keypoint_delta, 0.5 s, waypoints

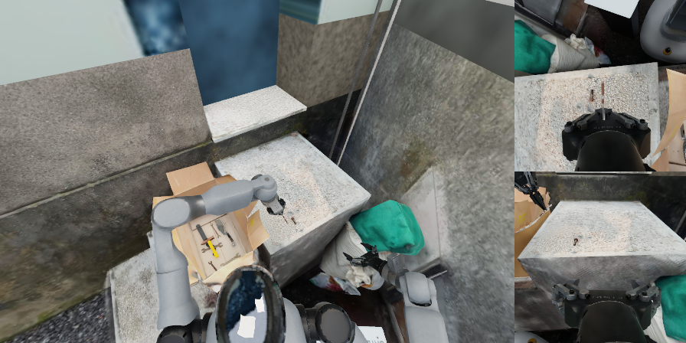R 421 974 401, -34 59 73, 90 -1 43, 102. L 103 928 556, 32 93 16, -83 36 -42, 5. Camera 1319, -2 74 68, 100 2 0

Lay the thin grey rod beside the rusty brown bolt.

L540622517509496504501499500
